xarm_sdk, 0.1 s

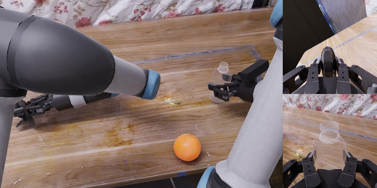R 533 -307 84, 80 42 -42, 46 -89 -1, 56. L 549 301 71, -1 98 -18, 87 -8 -49, 30. Camera -191 87 845, 68 -14 -72, -20 -98 0
right.set_servo_cartesian([533.0, -306.8, 84.5, -179.1, -65.0, 26.7])
right.set_gripper_position(564)
left.set_servo_cartesian([549.1, 300.6, 70.6, -110.5, -58.8, 18.3])
left.set_gripper_position(299)

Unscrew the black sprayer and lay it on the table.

right.set_servo_cartesian([544.6, -352.6, 75.5, -179.2, -65.0, 21.0])
right.set_gripper_position(165)
left.set_servo_cartesian([549.0, 304.5, 54.6, -108.3, -58.6, 16.0])
left.set_gripper_position(0)
